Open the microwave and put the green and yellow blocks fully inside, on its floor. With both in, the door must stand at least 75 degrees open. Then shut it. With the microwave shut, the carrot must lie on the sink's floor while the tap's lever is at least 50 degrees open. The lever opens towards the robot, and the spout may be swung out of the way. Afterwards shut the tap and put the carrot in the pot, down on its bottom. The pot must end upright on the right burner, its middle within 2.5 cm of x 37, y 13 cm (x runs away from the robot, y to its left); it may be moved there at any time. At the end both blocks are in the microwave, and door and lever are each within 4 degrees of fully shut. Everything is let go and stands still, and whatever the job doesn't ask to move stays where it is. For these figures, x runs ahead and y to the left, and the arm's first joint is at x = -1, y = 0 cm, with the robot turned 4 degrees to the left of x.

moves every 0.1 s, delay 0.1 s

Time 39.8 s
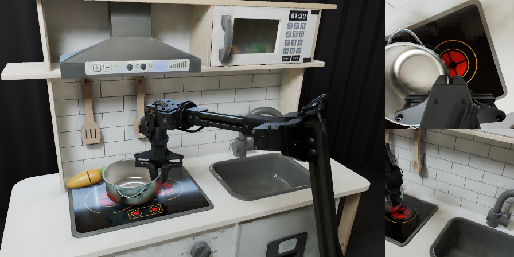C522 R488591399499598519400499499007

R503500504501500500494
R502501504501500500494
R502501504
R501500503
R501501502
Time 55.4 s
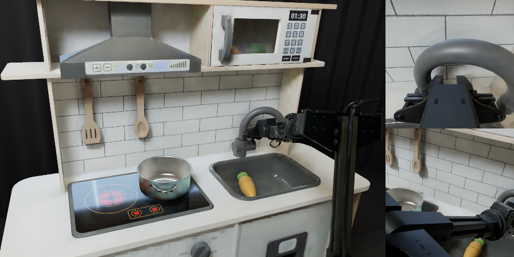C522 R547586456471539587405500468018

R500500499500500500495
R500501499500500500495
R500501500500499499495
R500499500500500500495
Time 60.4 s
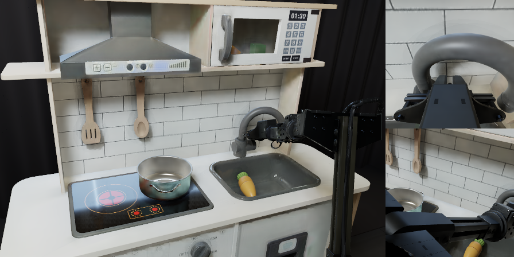C522 R547587456470540586406500467008

R497493502
R497493502
R497492503502500500515
R497493503502500500515
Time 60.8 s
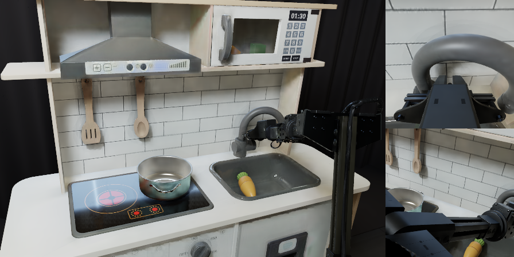C522 R547587457470540587405500467010

R497493501502500500510
R497494500
R497494500
R498495500
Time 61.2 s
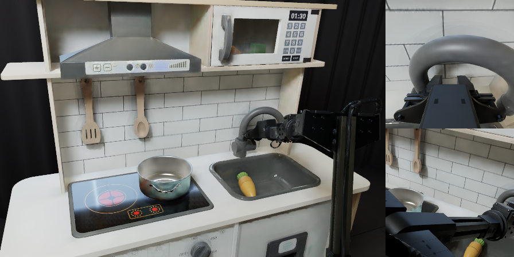C522 R548587457471540587405501468021

R504491489501500501500
R510486479501501502500
R514486469499501500500
R516487465498501499500
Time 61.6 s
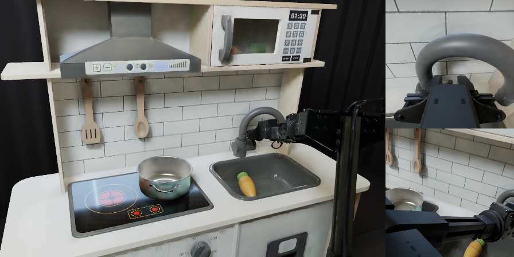C522 R548585453471540587405500469021

R517496466491502497529
R517504469484503496529
R514510468480503495517
R514514465478504494500
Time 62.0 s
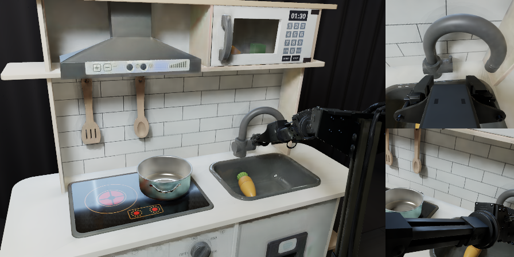C522 R552586440475556579404499471049

R503518468478503494500
R492518473478503494500
R479522479478503494500
R465524484479501495500
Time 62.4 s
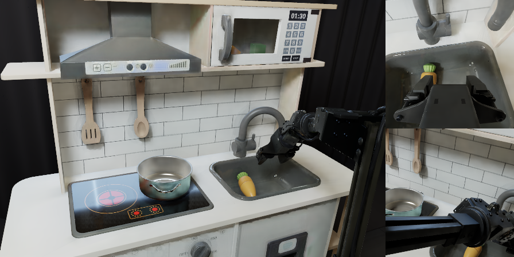C522 R552595427487582556402499479050

R468521489483500496500
R476517493487500496500
R489509496493500498500
R497504498497500499500
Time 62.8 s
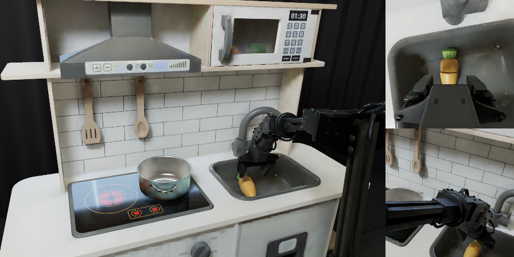C522 R542600424490590542402499479050

R502501499
R502501498
R502501498
R502501498
R502501499
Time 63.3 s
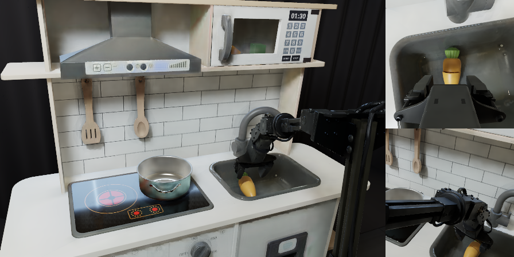C522 R542600424491591541402500479050

hold
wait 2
R500508504
R500518507
R499524510
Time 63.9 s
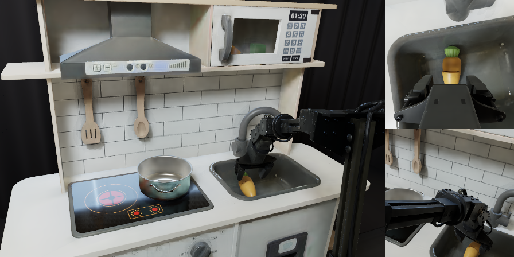C522 R542602424491592539402500479050

R498525511
R498523510
R498519509
R499511506501500501473
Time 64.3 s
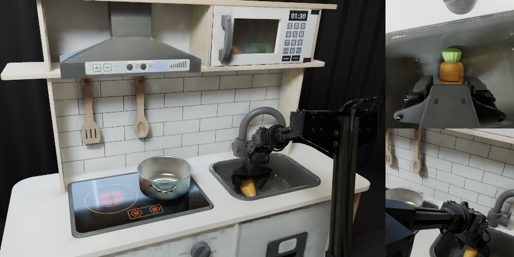C522 R541611427492592538402500479050

R499504503501500501473
R499500503501500501484
R500499502501500500487
R500499502502500500487
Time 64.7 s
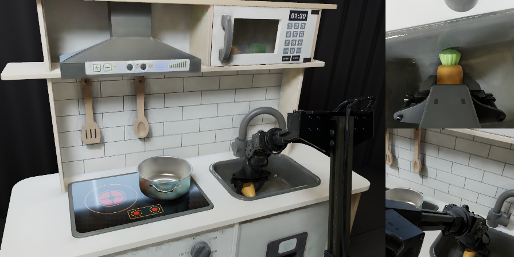C522 R541613428492592538402500479036

R500499502501500501487
R500499502
R500499502
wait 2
R501486498
R501473496501500500490
R498462492
R494456488
R480458485
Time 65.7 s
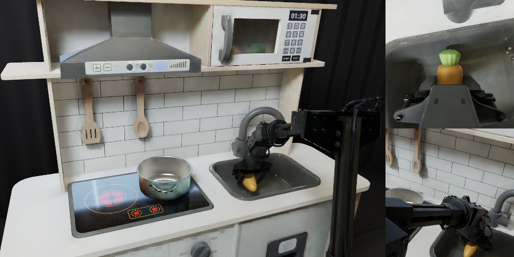C522 R541605427491592539402499480036

R467461482501498500490
R454462478500496499490
R449461475500497499490
R446463474500496499490
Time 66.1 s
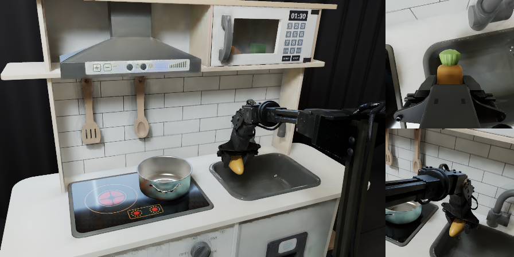C522 R529590421491592539402499480036

R444465473500496499490
R441479474500496499490
R438492473499495499490
R445503475498496498490
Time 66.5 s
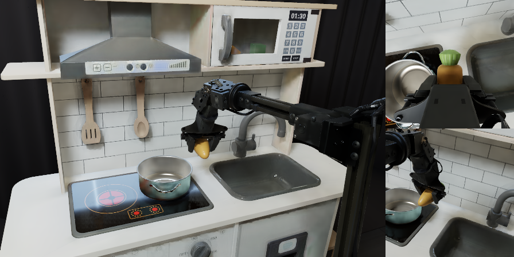C522 R507578412489591541403498478036

R454509478498496498490
R470520483498497497490
R481526488499498497490
R493533493
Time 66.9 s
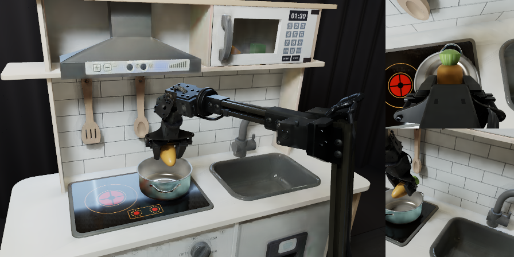C522 R491581406487591539403498474036

R499538495
R502532496
R502524497
R502512498
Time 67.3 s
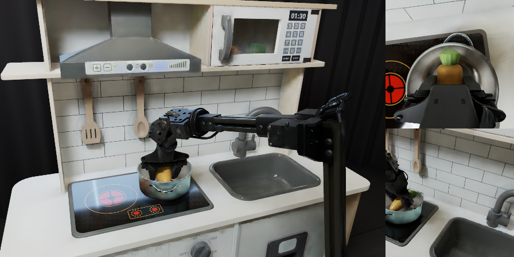C522 R489594405488591539403498474036

R502505498
R501502498
R501501498
R502501498
R502501498
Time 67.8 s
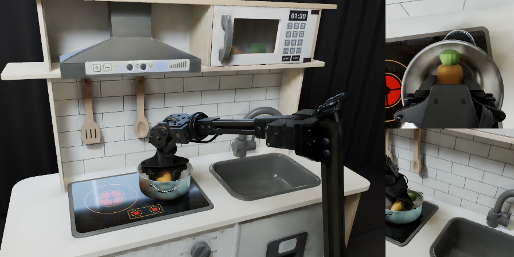C522 R490595405489591539403499474036

R501501498
hold
R500500499499500500514
R500500500500500500513
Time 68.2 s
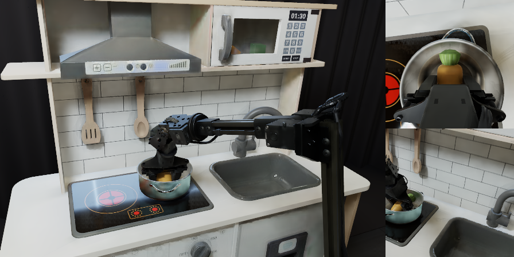C522 R490595405489591539403500474038

R500500499500500500510
hold
hold
hold
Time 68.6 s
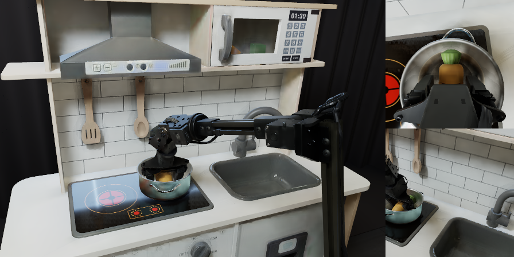C522 R490595405489591539403500474047

R500487500
R499472500500501502500
R501463497
R503458494
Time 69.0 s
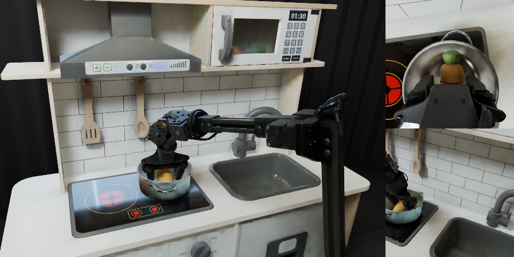C522 R490591405491592538403500476047

R511462485
R518469478499499500500
R523470471
R526473468
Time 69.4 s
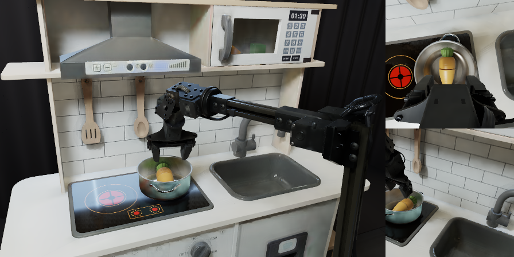C522 R495577399490591539403500476047

R521478473
R515483481
R508492489
R503497495
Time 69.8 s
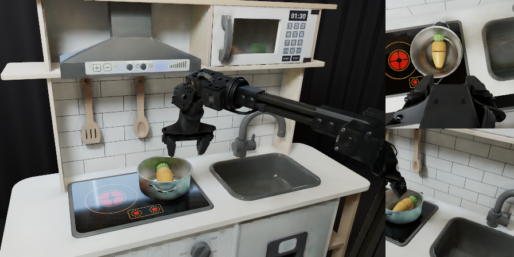C522 R502570391489591540403499476047

R501499498
R500500498
R501500498
R500499498
hold
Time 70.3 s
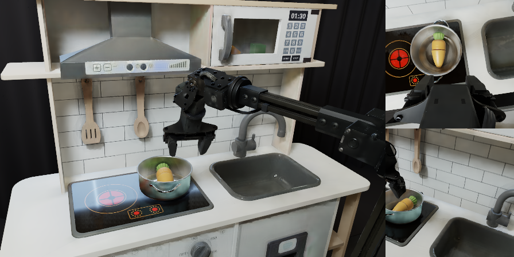C522 R502570390489591539403499475047

hold
hold
hold
hold
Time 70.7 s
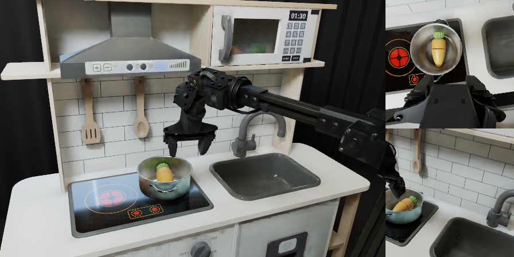C522 R502570390490592539403499475047

hold
hold
hold
hold
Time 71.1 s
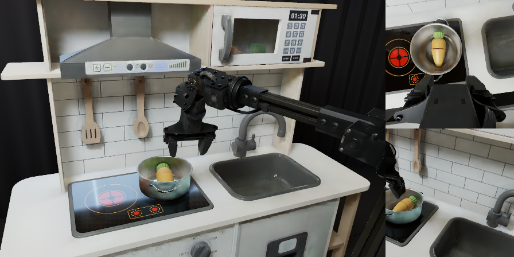C522 R502570390490592539403499475047

hold
hold
hold
hold
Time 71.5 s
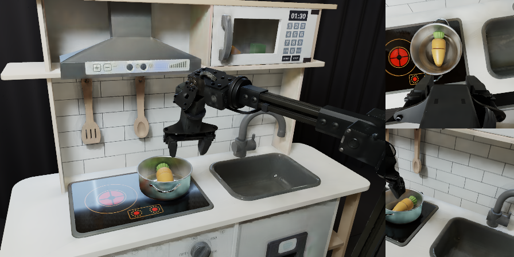C522 R502570390489592539403499475047

done
